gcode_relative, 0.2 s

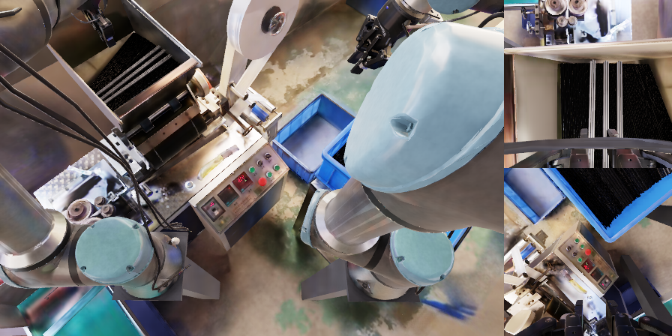R 438 -221 638, -3 36 -93, -100 -8 0, 29. L 577 429 596, 0 0 -100, 73 68 0, 24. Camera -100 17 1191, 43 2 -90, 1 -100 -2

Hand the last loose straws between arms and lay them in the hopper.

T1 G91 G1 X0.0 Y0.0 Z0.0 A0.0 B0.0 C0.0 S28.9
